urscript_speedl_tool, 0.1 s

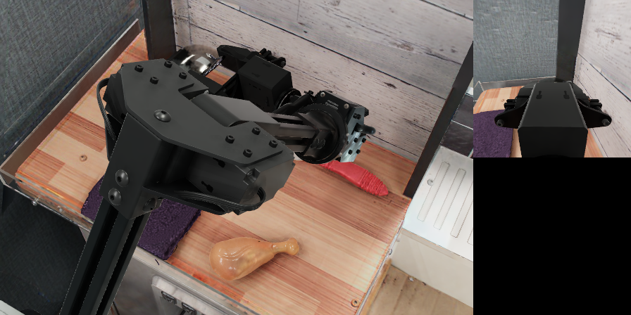R -23 513 420, -74 21 64, 65 0 76, 38. Camera 621, 0 85 52, 100 0 0

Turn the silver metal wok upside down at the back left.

speedl(in_tool([-0.118, 0.018, -0.079, -0.08, -0.06, -0.01]), a=5)
rq_move(96)
